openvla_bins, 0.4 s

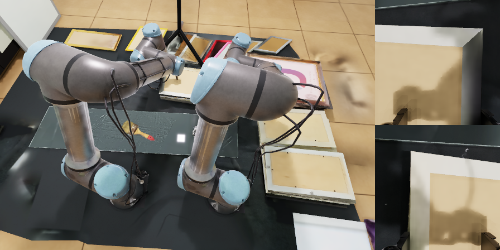R 162 -214 1095, -22 45 87, -97 -16 -17, 88. L -101 -256 1109, 17 47 87, -98 2 18, 88. Camera 940, 2 -46 -89

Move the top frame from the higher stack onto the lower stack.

128 129 130 128 128 128 255 127 129 130 128 128 128 255
